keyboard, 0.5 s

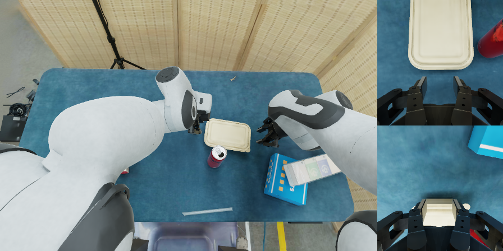R 311 755 289, -34 94 6, -16 0 -99, 41. L 62 753 331, 34 94 -6, -16 0 -99, 41. Camera 840, 2 92 40, 100 -2 0

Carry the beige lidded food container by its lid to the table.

R> s1
